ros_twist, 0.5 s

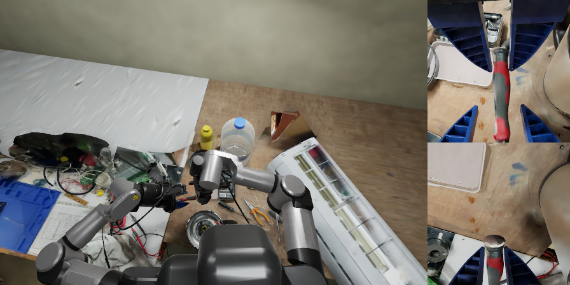R 339 83 161, -3 20 -98, -98 -18 0, 20. L 332 138 161, 12 -66 -74, -99 -17 0, 42. Camera 50 13 1150, 49 -1 -87, -3 -100 -1

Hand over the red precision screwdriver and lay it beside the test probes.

right_twist: {linear: {x: -0.001, y: 0.000, z: 0.000}, angular: {x: 0.00, y: 0.00, z: 0.00}}
right_gripper: {position: 0.000}
left_twist: {linear: {x: 0.003, y: -0.009, z: -0.010}, angular: {x: 0.00, y: 0.00, z: 0.00}}
left_gripper: {position: 0.042}
